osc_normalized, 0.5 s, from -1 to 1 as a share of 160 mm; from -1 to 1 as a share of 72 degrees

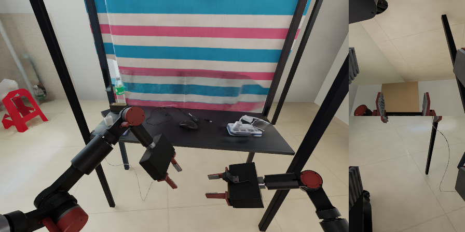R 474 -129 65, 23 88 -42, 97 -26 -1, 70. L 512 -5 66, -14 -54 -83, 97 -26 0, 70. Base. Camera 100 0 591, 85 0 -53, 0 -100 0

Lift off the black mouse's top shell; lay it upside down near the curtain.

[0.000, 0.000, 0.000, 0.000, 0.000, 0.000, -1.00, 0.000, 0.000, 0.000, 0.000, 0.000, 0.000, -1.00, 0.126, 0.025, -0.006]
